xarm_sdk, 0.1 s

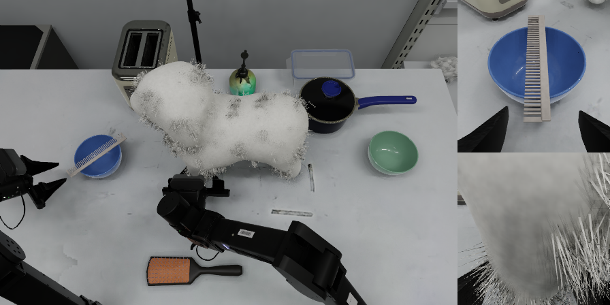R 380 91 60, 94 -3 -34, -4 -100 -1, 68. L 356 457 101, 54 -62 -56, -75 -66 1, 56. Camera 19 -19 895, 45 3 -89, 1 -100 -3
right.set_servo_cartesian([380.2, 91.0, 60.1, -178.2, -70.0, -3.8])
right.set_gripper_position(659)
left.set_servo_cartesian([355.7, 456.9, 101.2, 178.7, -55.7, -47.4])
left.set_gripper_position(537)

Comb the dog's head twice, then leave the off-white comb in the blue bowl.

right.set_servo_cartesian([383.2, 82.3, 57.0, -180.9, -70.6, -2.9])
right.set_gripper_position(270)
left.set_servo_cartesian([355.8, 456.7, 100.9, 178.7, -55.7, -47.4])
left.set_gripper_position(540)
